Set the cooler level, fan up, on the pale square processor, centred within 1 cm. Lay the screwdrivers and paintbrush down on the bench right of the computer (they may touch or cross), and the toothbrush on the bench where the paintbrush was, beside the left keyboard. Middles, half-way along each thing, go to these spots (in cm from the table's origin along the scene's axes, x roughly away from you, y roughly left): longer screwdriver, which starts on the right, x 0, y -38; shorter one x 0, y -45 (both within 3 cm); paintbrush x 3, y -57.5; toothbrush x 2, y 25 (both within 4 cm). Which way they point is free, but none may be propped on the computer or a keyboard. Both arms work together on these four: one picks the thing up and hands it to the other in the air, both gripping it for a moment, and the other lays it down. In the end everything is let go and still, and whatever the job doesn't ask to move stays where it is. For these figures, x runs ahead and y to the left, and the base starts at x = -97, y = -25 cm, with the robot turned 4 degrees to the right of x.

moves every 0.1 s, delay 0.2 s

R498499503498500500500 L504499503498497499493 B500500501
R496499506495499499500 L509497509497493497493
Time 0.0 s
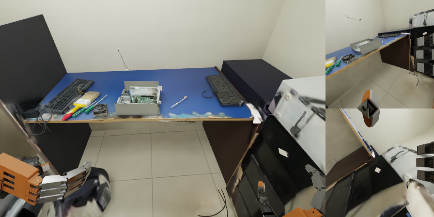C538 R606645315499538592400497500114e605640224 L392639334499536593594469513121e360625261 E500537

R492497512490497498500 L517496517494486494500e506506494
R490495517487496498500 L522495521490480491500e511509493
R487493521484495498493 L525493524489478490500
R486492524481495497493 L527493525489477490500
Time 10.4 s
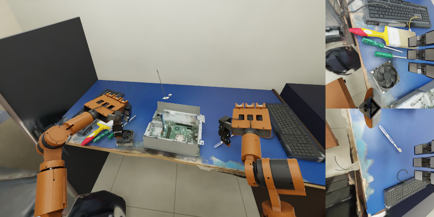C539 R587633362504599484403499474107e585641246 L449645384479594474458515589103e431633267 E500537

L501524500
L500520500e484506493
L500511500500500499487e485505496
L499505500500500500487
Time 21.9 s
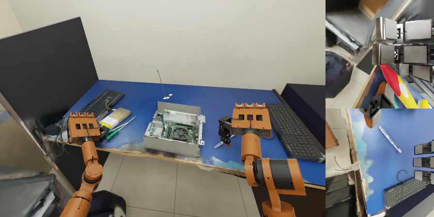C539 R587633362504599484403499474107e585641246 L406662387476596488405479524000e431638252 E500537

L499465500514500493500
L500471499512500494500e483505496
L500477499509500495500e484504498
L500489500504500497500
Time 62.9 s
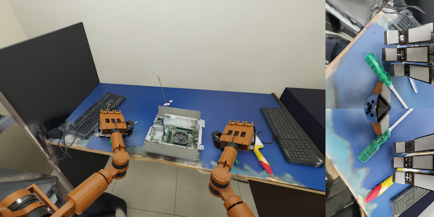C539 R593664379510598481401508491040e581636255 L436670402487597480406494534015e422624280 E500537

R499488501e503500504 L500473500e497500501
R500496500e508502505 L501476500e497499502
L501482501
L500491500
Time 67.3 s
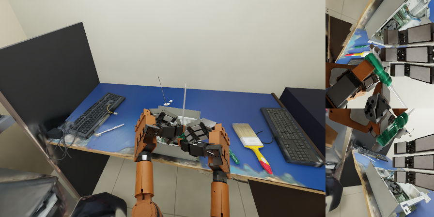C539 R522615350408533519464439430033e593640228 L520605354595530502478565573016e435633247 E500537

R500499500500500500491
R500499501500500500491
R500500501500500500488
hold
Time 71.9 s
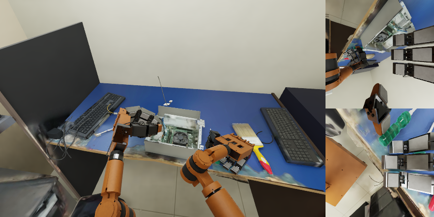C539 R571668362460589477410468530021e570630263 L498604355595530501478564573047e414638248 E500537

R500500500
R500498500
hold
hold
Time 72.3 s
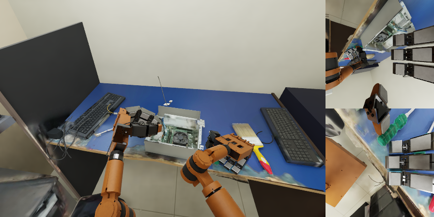C539 R571669362459588477411467531027e570630263 L498604355595530501478564573047e414638248 E500537

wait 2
R500497500
R500496500
R500495500500500500508
R500493500500500500508e511502509
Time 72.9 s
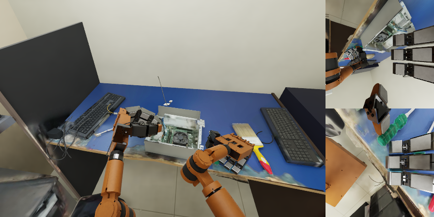C539 R571668362460588477411467530027e570630263 L498604355595530501478564573047e414638248 E500537

R500486500500500500506e512501512
R501480501500500500505
R501470498500500500506
R501463495500500500507
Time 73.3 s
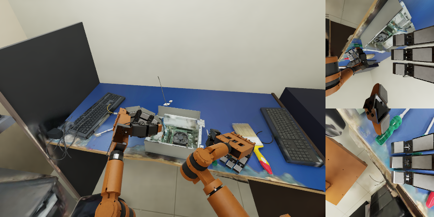C539 R571661362460588476410468530041e572630266 L498604355595530501478564573047e414638248 E500537

R503465488500500501521e505499506
R506470481500500501520e509503503
R508473478500501500527
R507472478501501500519
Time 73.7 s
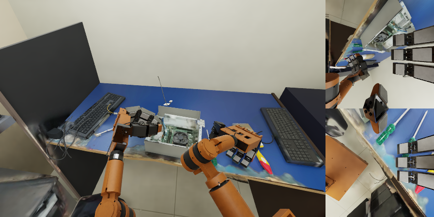C539 R573648357459588476411467530066e572630268 L498604355595530501478564573047e414638248 E500537

R506478482501500500518
R504483486500500500510e511502508
R502491493e511501510
R501497499
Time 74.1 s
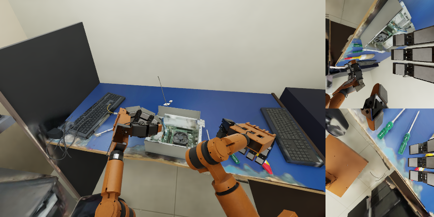C539 R575640349459588476411467531098e574630268 L498604355595530501478564573047e414638248 E500537

hold
hold
hold
hold
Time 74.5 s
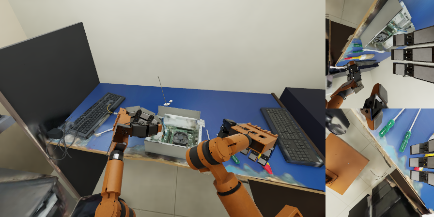C539 R576639349460588476411468531097e575630269 L498604355595530501478564573047e414638248 E500537

hold
hold
hold
hold
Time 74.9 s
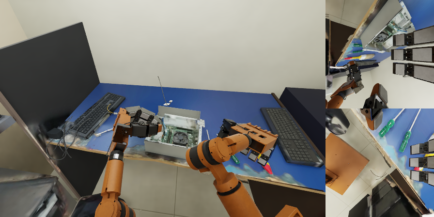C539 R576639349460588476411468531097e575630269 L498604355595530501478564573047e414638248 E500537

hold
hold
hold
hold
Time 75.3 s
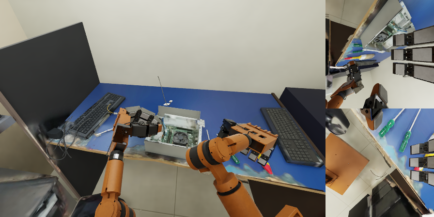C539 R576639349460588476411468531097e575630269 L498604355595530501478564573047e414638248 E500537

hold
hold
hold
hold
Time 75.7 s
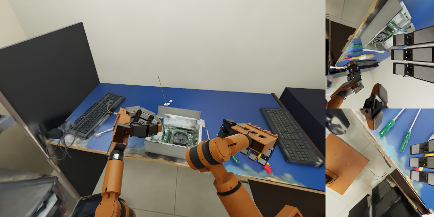C539 R576639349460588476411468531097e575630269 L498604355595530501478564573047e414638248 E500537

done
